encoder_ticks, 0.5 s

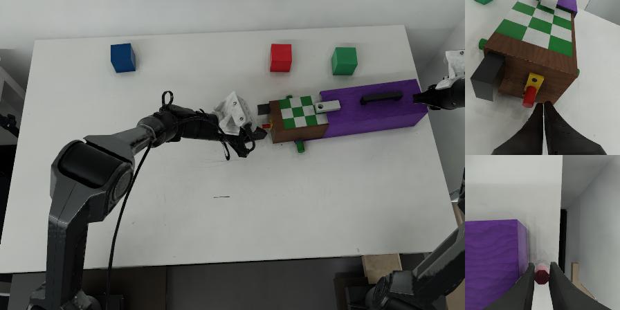R joints -28 117 -82 22 40 -45, 435 -468 65, 41 1 -91, 5 -100 1, 13. L joints -28 132 -79 -93 48 112, 376 -74 35, 9 -86 -51, -93 -25 26, 0. Camera 0 -1 853, 37 -1 -93, -3 -100 0
1729,3376,1119,2297,2507,1531,13,1731,3547,1155,986,2590,3322,0

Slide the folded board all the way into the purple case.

1730,3379,1116,2298,2509,1529,0,1680,3612,1038,964,2589,3348,0
